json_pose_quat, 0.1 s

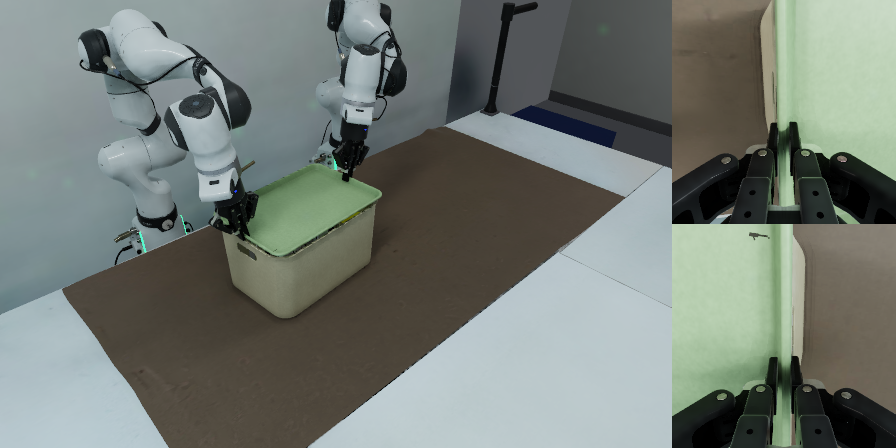R 519 -404 225, 0 20 -98, 8 -98 -20, 12. L 484 -36 226, 3 -21 -98, 8 -98 21, 11. Camera 1403 -896 935, -61 55 -57, 67 75 0
{"right": {"position": [0.519, -0.404, 0.225], "rotation": [0.099, -0.994, -0.041, -0.003], "gripper": 0.012}, "left": {"position": [0.484, -0.036, 0.226], "rotation": [0.104, 0.994, 0.040, 0.011], "gripper": 0.011}}

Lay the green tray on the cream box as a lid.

{"right": {"position": [0.516, -0.406, 0.222], "rotation": [0.106, -0.994, -0.038, -0.010], "gripper": 0.043}, "left": {"position": [0.483, -0.035, 0.227], "rotation": [0.101, 0.994, 0.035, 0.016], "gripper": 0.042}}
